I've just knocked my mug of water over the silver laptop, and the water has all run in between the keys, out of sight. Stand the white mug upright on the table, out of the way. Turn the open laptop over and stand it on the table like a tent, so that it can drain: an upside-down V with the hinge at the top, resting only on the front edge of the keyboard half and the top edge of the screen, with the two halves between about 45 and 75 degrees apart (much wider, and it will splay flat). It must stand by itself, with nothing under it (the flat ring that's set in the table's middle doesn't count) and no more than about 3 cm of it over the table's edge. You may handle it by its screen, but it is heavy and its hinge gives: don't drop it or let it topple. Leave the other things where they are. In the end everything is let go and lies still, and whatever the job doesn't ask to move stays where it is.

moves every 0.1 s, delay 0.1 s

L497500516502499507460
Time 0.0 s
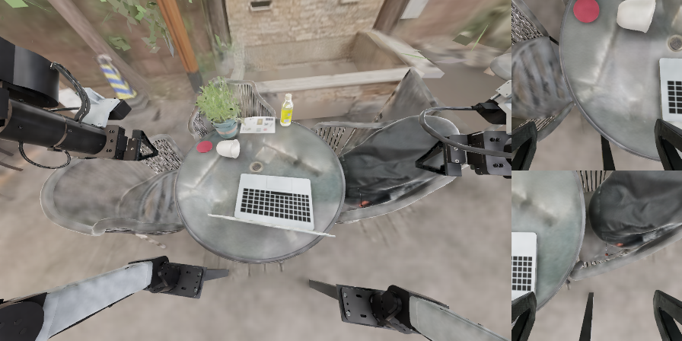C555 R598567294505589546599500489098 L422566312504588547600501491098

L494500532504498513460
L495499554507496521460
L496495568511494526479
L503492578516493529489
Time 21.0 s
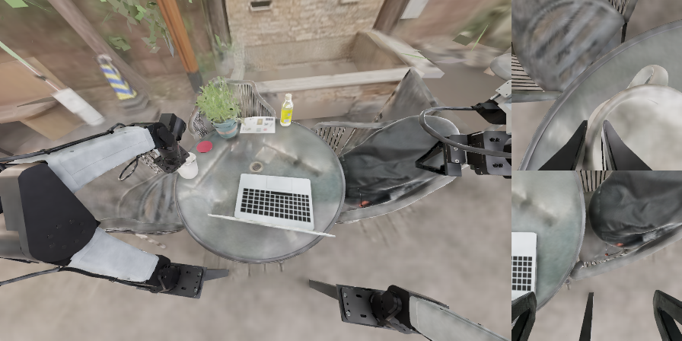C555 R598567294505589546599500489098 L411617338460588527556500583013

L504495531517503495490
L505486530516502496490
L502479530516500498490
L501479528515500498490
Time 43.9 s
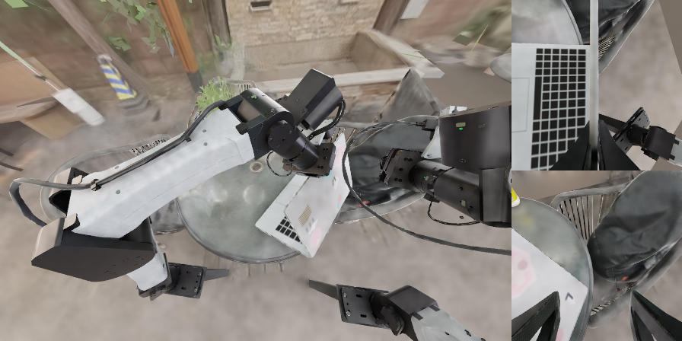C555 R578571300532557576592501461059 L543579300562578510571449452005

R468487491548519529500 L482477602528448501496
R464495485545514534500 L477473602528448501496
R459509478537506537500 L470468600528449499496
R455518475530500537500 L464463598527451498496
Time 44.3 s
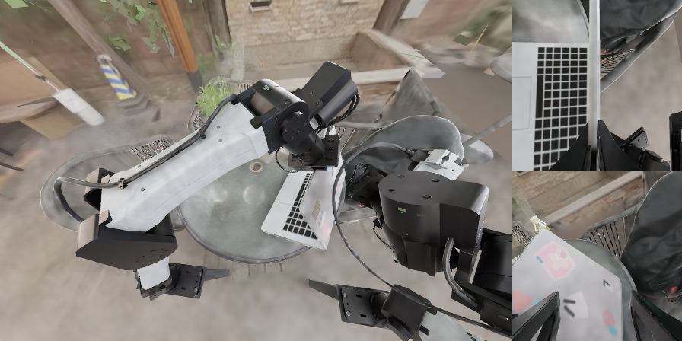C555 R561576295523533592586537465059 L543578306555580521581453466005

R455528473521495534500 L459459593527456495496
R456535472515491531500 L456457590526460493496
R464538474510490528500 L458457584527464493496
R469538475507490526500 L456455579527466492496
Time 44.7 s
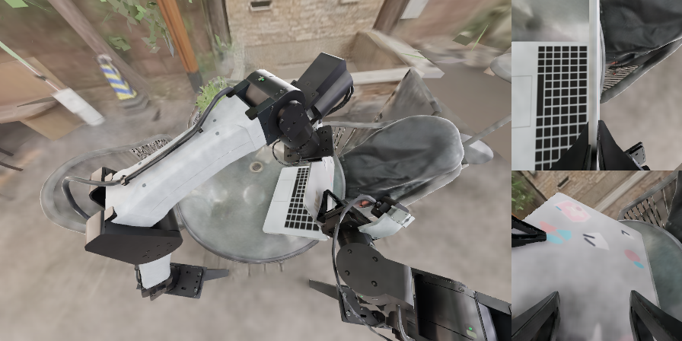C555 R545590285502524597576563483059 L539577310553581525585453475005

R474540480504490520500 L460453578528466492496
R477541484502490515500 L466451577528466491496
R484537492501493511500 L472449576529467491496
R487534497500493508500 L477447573530469490496
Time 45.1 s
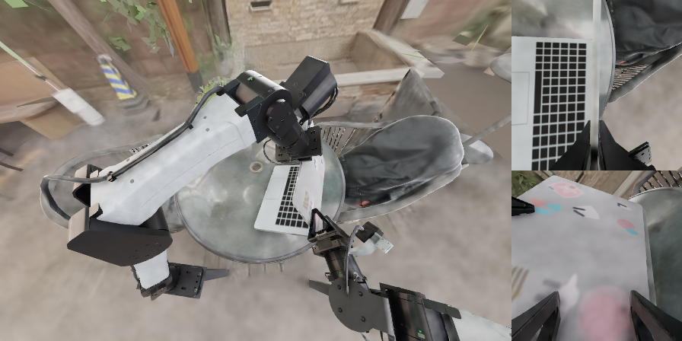C555 R540603280492519598566574491059 L534579313548584526587456478005

R488521498499494506500 L481445570530470488496
R490510498499494504500 L486444568530471487496
R491503498499495503500 L489442565530473486496
R493503498499495501500 L493443562530475486496
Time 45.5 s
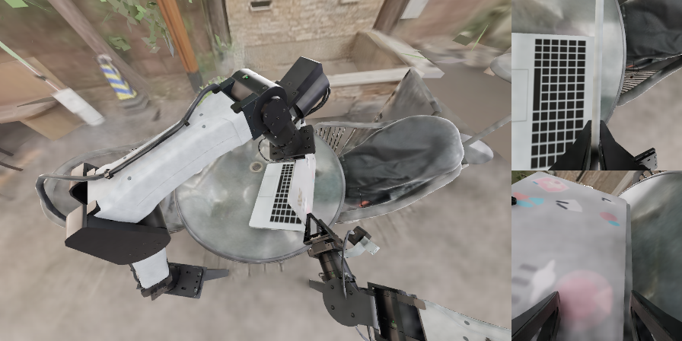C555 R539608280489518598563577493059 L530579316545585529589458483005

R495505498499496499500 L498446558530477487496
R496506498499496498500 L502449554530480488496
R497506498499496497500 L506452552529483488496
R497506498499497497500 L509456549528485489496
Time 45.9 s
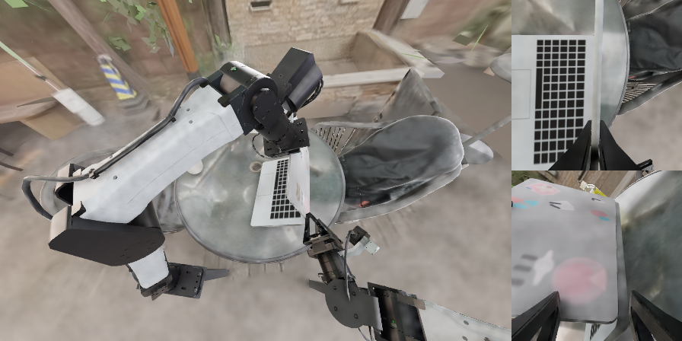C555 R538607280488517598561579494059 L526577318543584535590458489005

R497505499499497496500 L511458547527487489496
R497505499499497497500 L511458547527487489496
R497503499499497498500 L511458547527487489496
R498503499498498498500 L511458547527487489496
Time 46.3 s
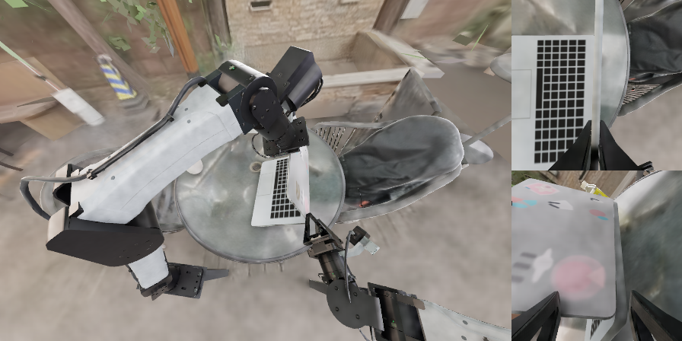C555 R538607280487517598562579494059 L526577318543583535590458489005

R497503499498498498500 L511458547527487489496
R497504499498498498500 L511458547527487489496
R497504499498498498500 L511459546526487489496
R497503499498498498500 L511459546526487489496
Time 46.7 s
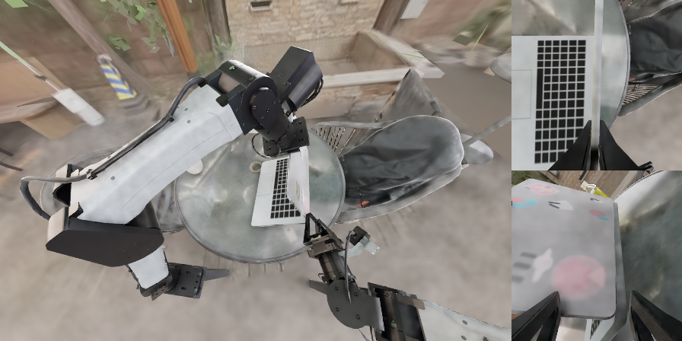C555 R538607280487517598562579494059 L526576318542583535590459489005

R497504499498498498500 L511459546526487489496
R497504499498498498500 L511459546526487489496
R497503499498498498500 L511459546526487489496
R497503499498498499500 L511459546526487489496
R497503499498498498500 L511459546526487489496
R497504499498497498500 L511459546526487488496
R497504499498498498500 L511459546526487488496
R500500500500500500500 L500500500500500500496
L500500500
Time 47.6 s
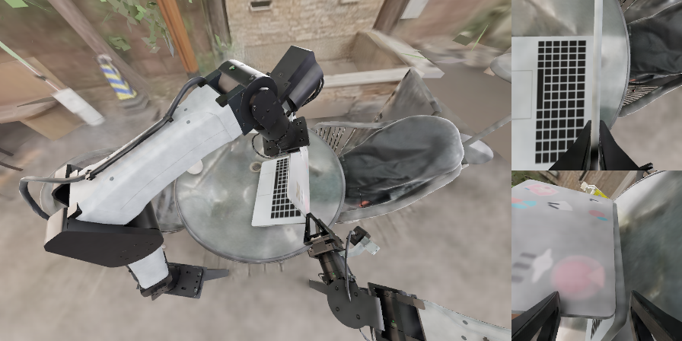C555 R538607280488517598562579494059 L526576318542583536590459490005

hold
L500499502
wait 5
R501499492
R502498484
R503496481
R506493483501503502500
